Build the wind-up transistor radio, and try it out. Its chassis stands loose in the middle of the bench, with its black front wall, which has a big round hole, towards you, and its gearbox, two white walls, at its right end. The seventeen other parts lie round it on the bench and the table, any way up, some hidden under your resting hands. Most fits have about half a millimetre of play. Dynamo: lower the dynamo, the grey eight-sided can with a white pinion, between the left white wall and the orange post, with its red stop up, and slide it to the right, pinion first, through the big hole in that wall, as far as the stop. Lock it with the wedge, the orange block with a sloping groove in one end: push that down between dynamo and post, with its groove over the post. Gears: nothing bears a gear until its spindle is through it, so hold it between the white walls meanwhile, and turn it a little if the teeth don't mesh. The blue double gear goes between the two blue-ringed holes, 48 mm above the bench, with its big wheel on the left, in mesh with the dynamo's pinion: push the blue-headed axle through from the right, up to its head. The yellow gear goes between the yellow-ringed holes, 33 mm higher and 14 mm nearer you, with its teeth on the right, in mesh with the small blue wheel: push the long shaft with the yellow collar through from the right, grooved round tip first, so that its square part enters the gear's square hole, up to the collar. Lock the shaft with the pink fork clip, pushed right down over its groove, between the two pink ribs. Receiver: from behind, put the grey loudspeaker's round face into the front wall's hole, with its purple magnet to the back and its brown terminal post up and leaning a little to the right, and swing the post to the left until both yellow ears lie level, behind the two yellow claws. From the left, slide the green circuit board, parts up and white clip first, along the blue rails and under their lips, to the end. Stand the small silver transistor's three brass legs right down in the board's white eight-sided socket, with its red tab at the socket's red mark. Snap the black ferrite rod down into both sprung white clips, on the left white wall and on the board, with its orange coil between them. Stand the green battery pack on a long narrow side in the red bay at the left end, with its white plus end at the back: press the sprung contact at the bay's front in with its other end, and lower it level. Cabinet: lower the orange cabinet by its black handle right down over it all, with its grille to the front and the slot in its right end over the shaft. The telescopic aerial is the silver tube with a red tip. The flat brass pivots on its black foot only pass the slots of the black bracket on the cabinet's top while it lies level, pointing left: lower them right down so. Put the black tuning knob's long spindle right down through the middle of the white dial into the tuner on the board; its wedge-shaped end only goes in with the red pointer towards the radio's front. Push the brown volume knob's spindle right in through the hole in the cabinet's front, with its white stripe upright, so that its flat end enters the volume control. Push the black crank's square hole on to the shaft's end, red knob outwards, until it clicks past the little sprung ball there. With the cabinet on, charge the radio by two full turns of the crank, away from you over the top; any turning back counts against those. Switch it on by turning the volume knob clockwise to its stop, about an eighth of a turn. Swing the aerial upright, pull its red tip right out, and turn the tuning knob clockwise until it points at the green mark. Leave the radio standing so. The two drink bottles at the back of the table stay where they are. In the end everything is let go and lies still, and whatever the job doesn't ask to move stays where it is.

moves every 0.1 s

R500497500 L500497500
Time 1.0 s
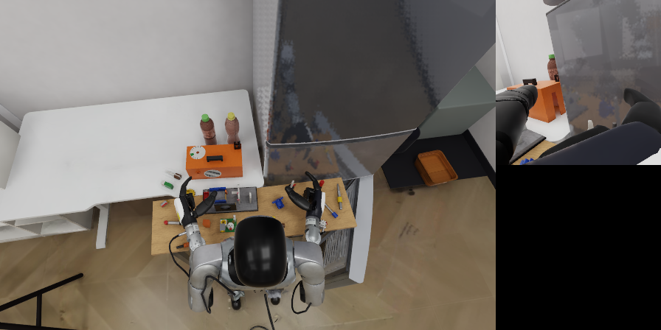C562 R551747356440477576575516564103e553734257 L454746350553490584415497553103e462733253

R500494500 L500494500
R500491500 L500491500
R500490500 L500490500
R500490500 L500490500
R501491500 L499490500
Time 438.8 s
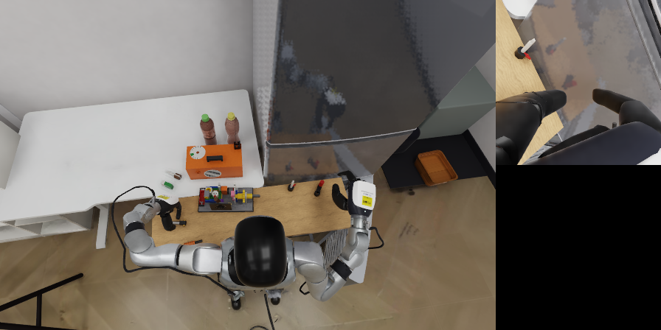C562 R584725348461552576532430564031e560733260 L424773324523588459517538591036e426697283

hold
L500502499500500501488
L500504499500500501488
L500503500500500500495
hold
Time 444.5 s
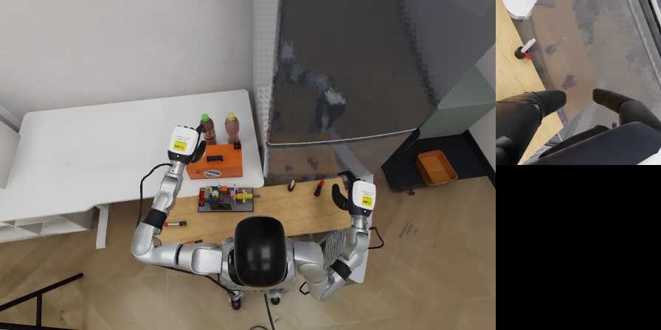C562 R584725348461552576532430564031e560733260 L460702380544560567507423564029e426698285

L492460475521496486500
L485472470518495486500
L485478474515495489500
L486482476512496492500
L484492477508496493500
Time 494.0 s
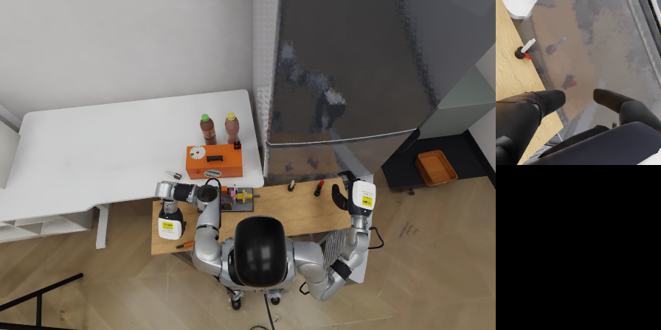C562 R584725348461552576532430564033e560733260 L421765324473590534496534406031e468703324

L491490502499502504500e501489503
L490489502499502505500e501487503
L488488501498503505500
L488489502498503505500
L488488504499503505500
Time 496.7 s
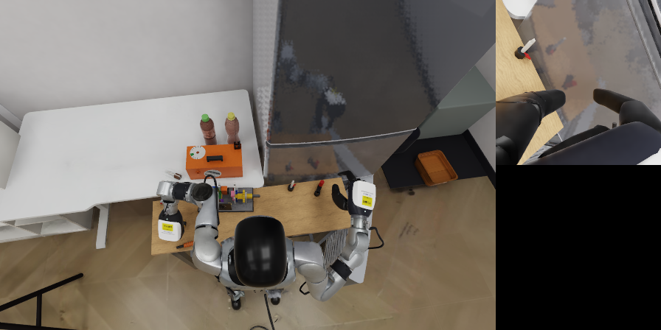C562 R584725348461552576532430564033e560733260 L419770323471590532496532405032e466700324

L501508502
L500509504
L500507503
L501505504
L503502503
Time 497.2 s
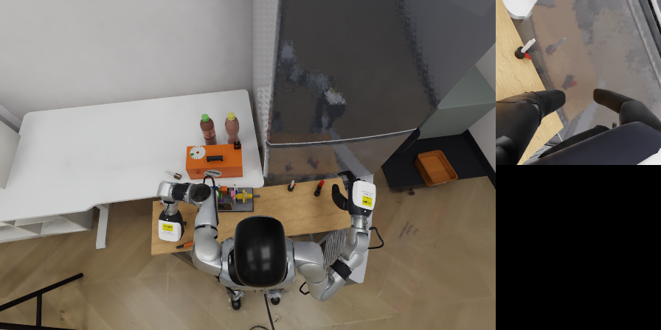C562 R584725348461552576532430564033e560733260 L419772324471590532495532405032e465701324

L503502502
L502501502
L502501501
L502501501
L501501501
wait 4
L500502501500501500491
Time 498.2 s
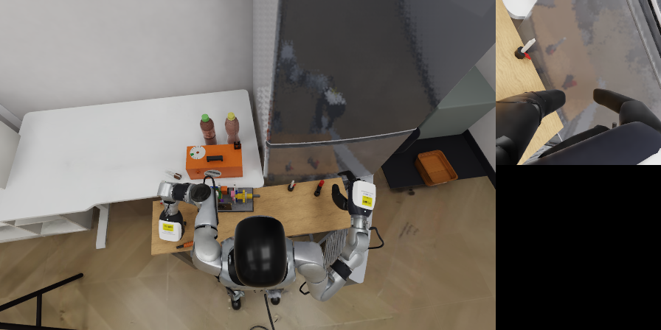C562 R584725348461552576532430564033e560733260 L419773324471590532495532405032e465701324

L499503502500501501491
L499503502
L498501501
hold
hold
hold
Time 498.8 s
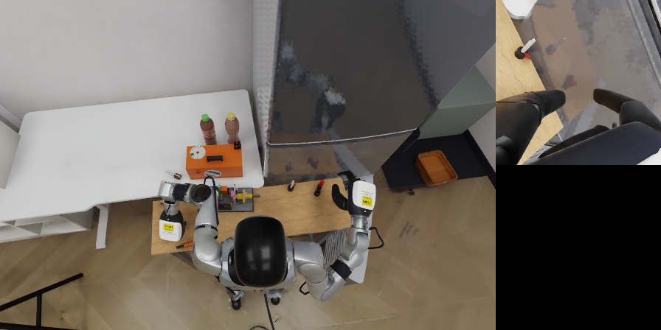C562 R584725348461552576532430564033e560733260 L419774325471590533494532406029e465701324

L499499500499500500476
L499499500499500500476
hold
hold
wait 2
L500500501500500500537
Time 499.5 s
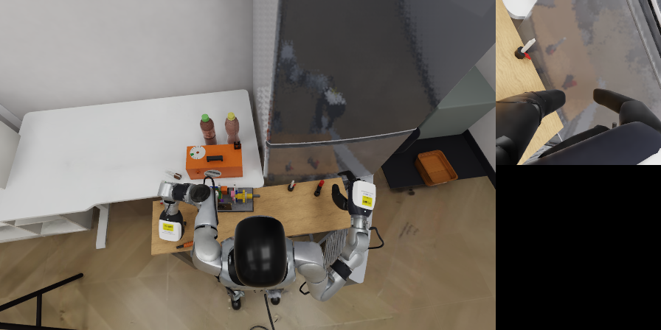C562 R584725348461552576532430564033e560733260 L419773324471590531494531405005e465701324

L500500501501500500537
L499500501501500500525
L499499500500500500507
L500493498499500500505
L501488497
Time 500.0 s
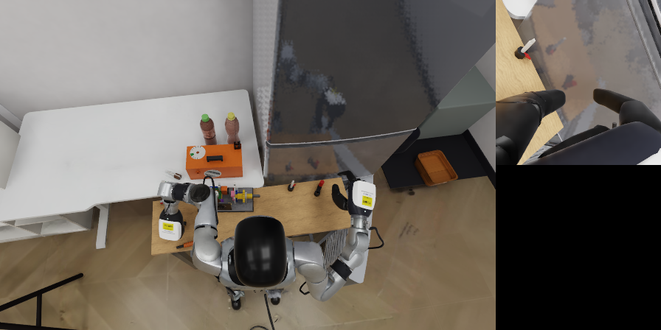C562 R584725348461552576532430564033e560733260 L419772325471590532495532405030e465701324

L501485496
L501485495
L501485495
L501485495
L501484495e504484503
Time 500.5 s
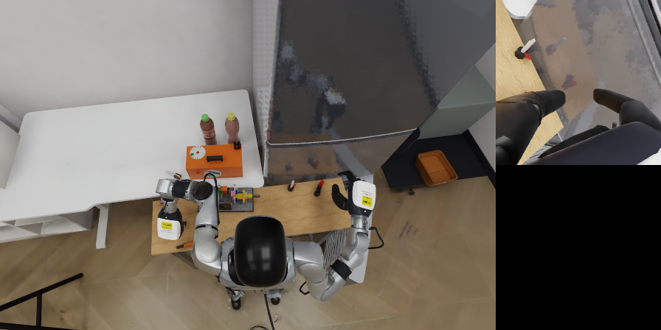C562 R584725348461552576532430564033e560733260 L420766324471590532494532405030e467697325

L501485496e504482502
L502486494
L502488492
L500481492498499502500
L498474493498499505500
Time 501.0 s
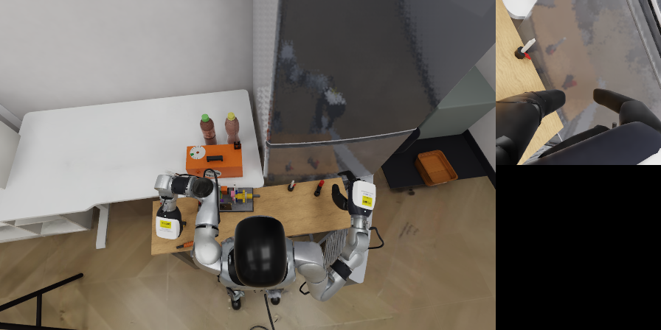C562 R584725348461552576532430564033e560733260 L420759323470590532495532405030e469691326

L488474487496495512500e512483500
L479478480494491517500e513490500
L471483472493490520500
L469486471493491520500
L474488479496494516500
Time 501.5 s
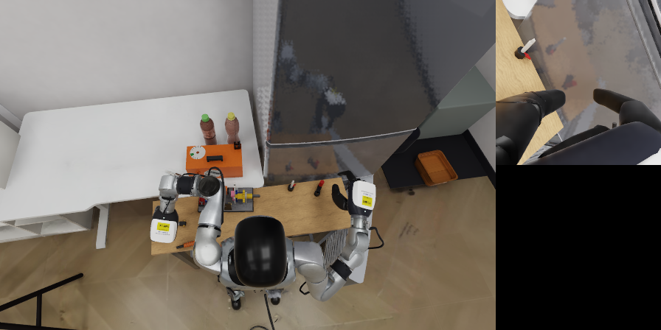C562 R584725348461552576532430564033e560733260 L412751315448583521498523403030e473689326

L473486479496495515500
L471485477495496515500
L470484475494496516500
L469481474494497517500
L468479473494498517500
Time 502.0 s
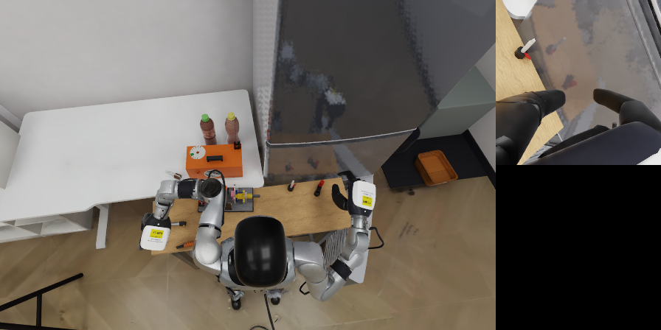C562 R584725348461552576532430564033e560733260 L402746306431571512500517401030e473694326

L467477471493498517500
L477482481495499512500
L478481481495499512500
L475479478494499513500
L470475472493499516500
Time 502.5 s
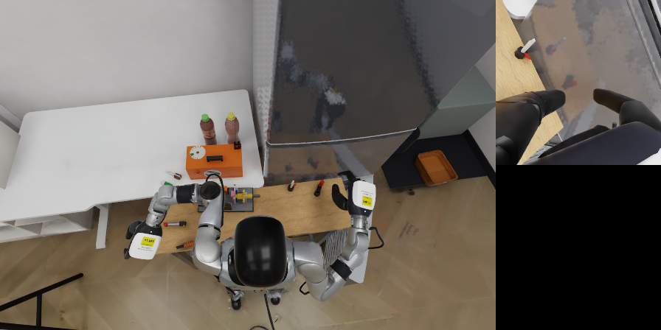C562 R584725348461552576532430564033e560733260 L392741297419559506500510400030e471699325

L477479479494500513500e494517496
L473470475493501516500e492520494
L467460470491502519500
L460450465489503523500
L460445465487503524500
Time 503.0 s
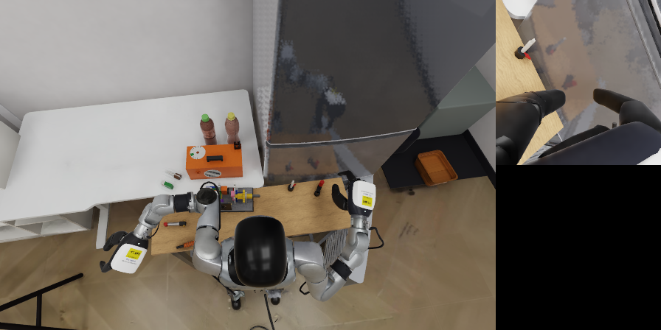C562 R584725348461552576532430564033e560733260 L380729284408539501498498400031e466708322

L463442470487504524500
L467440475487506523500
L471438479487507523500
L474436481486508523500
L479436488486509522500e480523476
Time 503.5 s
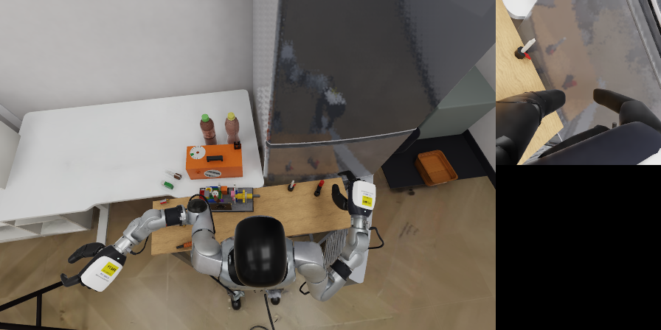C562 R584725348461552576532430564033e560733260 L367708273401511505493477403031e457717315

L484436493485510521500e480521475
L488438500486511520500
L490439503486512520500
L495444509485512519500
L499447514485513518500
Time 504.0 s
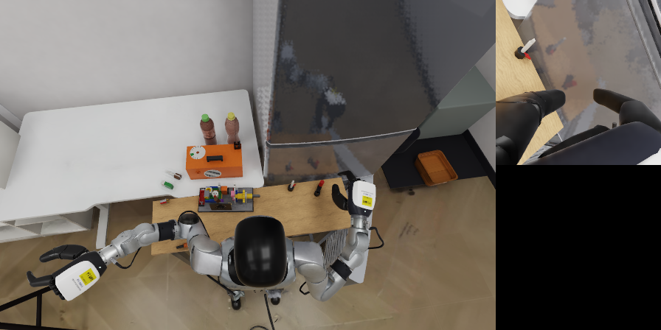C562 R584725348461552576532430564033e560733260 L361688273403489521486455412031e450724304

L502453520485514517500
L505454521485514516500
L510460525484515515500
L513466528484516514500e493511472
L517472531484516513500
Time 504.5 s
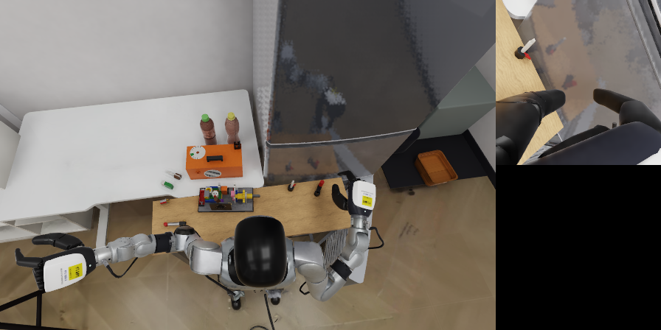C562 R584725348461552576532430564033e560733260 L362675284413480546478434429031e447728295

L520475531485516512500
L523481532485516511500
L526488532484516510500
L520492519490510508500
L522495518490510507500
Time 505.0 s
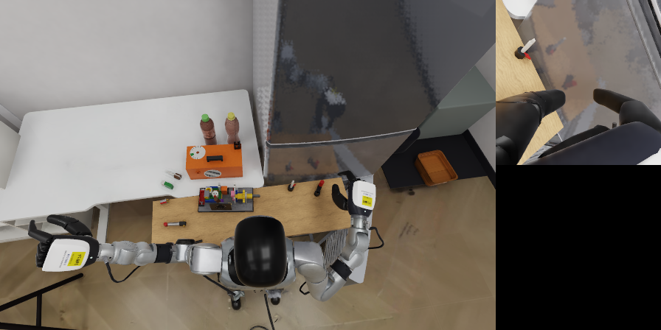C562 R584725348461552576532430564033e560733260 L368673298428484567471419449031e448732286

L524498520489512506500
L521498515490509506500
L523501514490510506500
L525506515489511505500
L524506512490510504500
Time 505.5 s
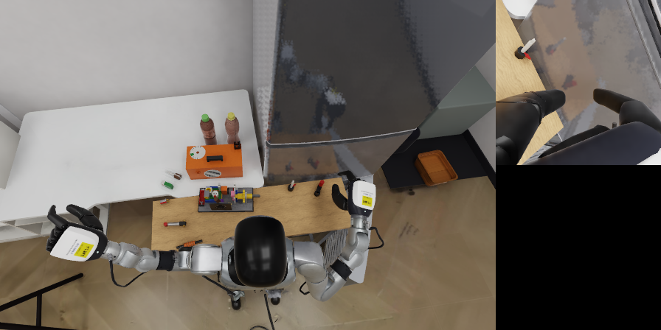C562 R584725348461552576532430564033e560733260 L376678308442494581465412469031e451734280

L525506511491510504500
L527510511490510504500
L525511510490509503500
L527511509490510503500
L527513508490510503500e509502475
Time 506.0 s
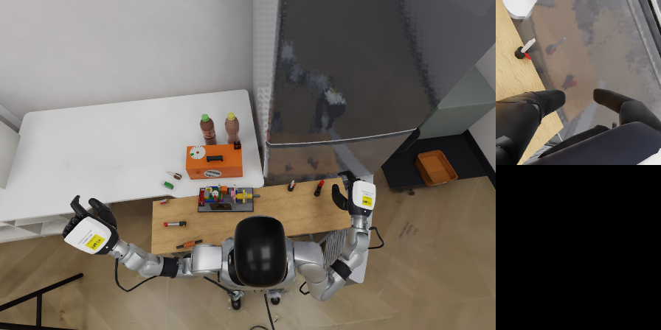C562 R584725348461552576532430564033e560733260 L385686316456507590461409489031e454736274

L527515506490510502500e509502475
L526513504492509502500
L523510500494508502500
L519509497494506501500
L516506495495505502500
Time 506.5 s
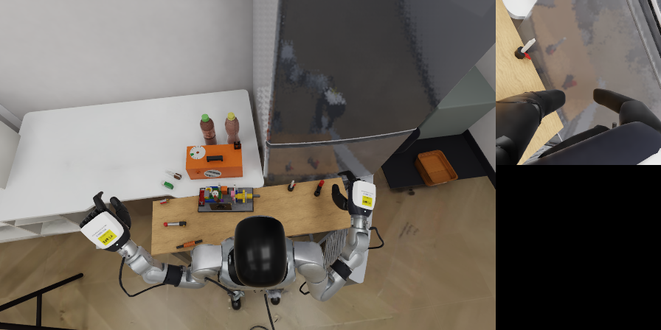C562 R584725348461552576532430564033e560733260 L394695321471520594458410506031e458737268

L511501493496503502500
L507498494498502502500
L503498495499500500500
L501498496
L500498496500499500500
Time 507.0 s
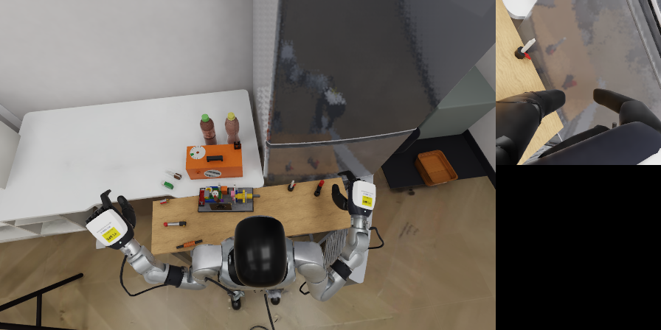C562 R584725348461552576532430564033e560733260 L397698323477523595456411511031e459737267

L499498495
L498498495500499501500
L497499494500498500500
L497496492
L497493490500497502500
